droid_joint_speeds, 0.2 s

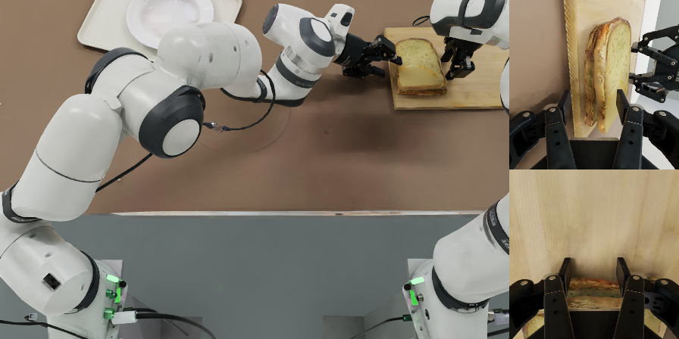R joints 13 8 -21 -132 10 138 74, 516 -455 21, -2 5 -100, -100 -3 1, 50. L joints -45 51 -13 -75 -79 151 20, 507 -308 39, -1 -87 -50, 1 -50 87, 55. Camera -211 16 1063, 40 1 -92, 0 -100 -1

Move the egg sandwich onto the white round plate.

[0.03, 0.01, 0.02, 0.01, 0.04, -0.03, 0.04, 0.43, 0.00, 0.01, 0.00, 0.01, 0.00, 0.00, 0.00, 0.38]
